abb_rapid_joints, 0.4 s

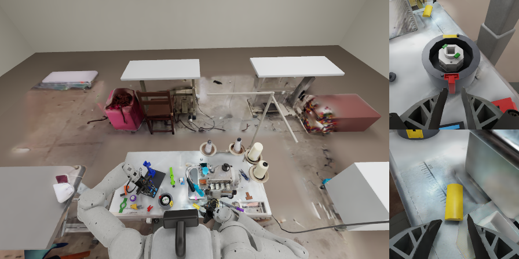R joints -118 -26 63 -129 27 24 6, 249 -89 27, 40 58 -71, 82 -57 0, 35. L joints 5 -35 30 -70 -45 -33 -75, 349 223 91, -35 -60 -71, -87 49 1, 21. Camera -71 -56 1216, 66 -2 -75, -5 -100 -2
T_ROB_R: MoveAbsJ [-117.6,-25.6,63.4,-128.6,27.1,23.9,5.9], vmax, fine, tool0;
T_ROB_R: g_MoveTo 34.7;
T_ROB_L: MoveAbsJ [5.2,-35.4,29.7,-70.3,-45.2,-32.5,-75.0], vmax, fine, tool0;
T_ROB_L: g_MoveTo 21.5;

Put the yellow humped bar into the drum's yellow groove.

T_ROB_R: MoveAbsJ [-113.6,-29.8,59.9,-125.5,24.4,25.0,7.3], vmax, fine, tool0;
T_ROB_R: g_MoveTo 8.5;
T_ROB_L: g_MoveTo 22.9;
